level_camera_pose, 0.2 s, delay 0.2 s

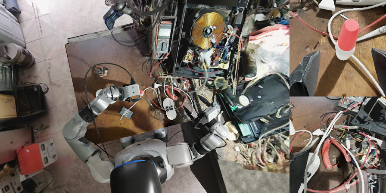R 229 599 23, -57 27 77, 81 4 59, 82. L -29 646 71, 70 71 11, 18 -2 -98, 55. Camera 705, 1 100 8, 100 -1 0
R557650256443527577581504559082 L493661268570571511518498402055

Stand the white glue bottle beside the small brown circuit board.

L495663268569571511518498402056
